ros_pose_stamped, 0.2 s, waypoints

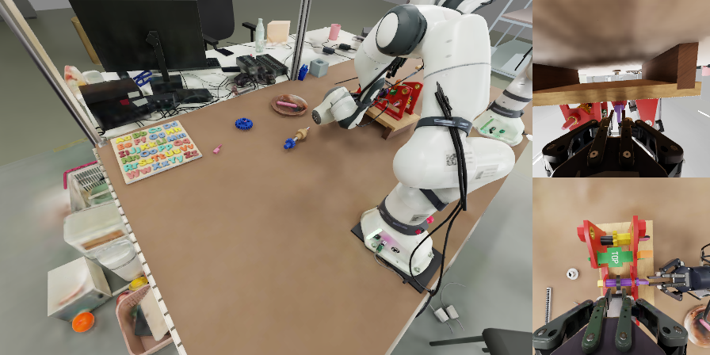R 445 -93 220, -7 -2 -100, 14 99 -3, 25. L 458 10 120, -9 -100 1, 99 -9 6, 18. Camera 4 1086 669, 47 -45 -76, -62 -78 7
right_pose: {position: {x: 0.4453, y: -0.0933, z: 0.2197}, orientation: {x: -0.069, y: -0.997, z: 0.014, w: 0.034}}
right_gripper: {position: 0.0252}
left_pose: {position: {x: 0.4579, y: 0.0098, z: 0.1204}, orientation: {x: 0.534, y: 0.456, z: -0.511, w: 0.495}}
left_gripper: {position: 0.0183}

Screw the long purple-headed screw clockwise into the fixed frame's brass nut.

right_pose: {position: {x: 0.4454, y: -0.0941, z: 0.2191}, orientation: {x: -0.066, y: -0.997, z: 0.014, w: 0.036}}
right_gripper: {position: 0.0246}
left_pose: {position: {x: 0.4579, y: 0.0002, z: 0.1228}, orientation: {x: 0.541, y: 0.461, z: -0.514, w: 0.480}}
left_gripper: {position: 0.0187}
